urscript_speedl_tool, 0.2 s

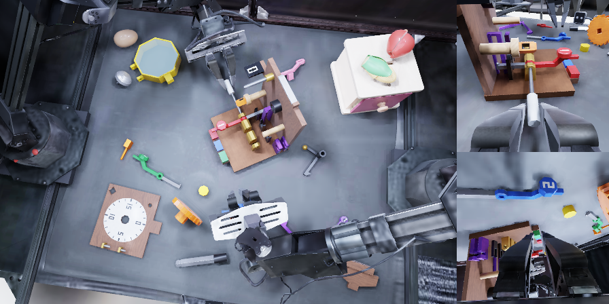R 10 655 59, -23 83 51, -96 -13 -24, 9. L -10 672 334, 31 36 -88, -94 1 -33, 12. Camera 718, -1 97 23, 100 1 0

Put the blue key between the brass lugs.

speedl(in_tool([-0.002, 0.002, -0.003, 0.00, 0.00, 0.00]), a=5) # right
rq_move(222) # right
speedl(in_tool([0.000, 0.000, 0.000, 0.00, 0.00, 0.00]), a=5) # left
rq_move(222) # left
